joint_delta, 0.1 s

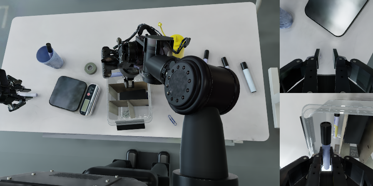R joints 94 0 -36 56 -105 11 31, 414 -5 143, 12 37 -92, -98 -12 -18, 16. L joints -81 64 34 -85 132 -11 -31, 327 391 128, 19 -15 -97, -93 -35 -13, 29. Camera 161 -193 851, 24 17 -95, 7 -98 -16

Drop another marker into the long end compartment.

R489507498490501504496484 L500477540547519553512499
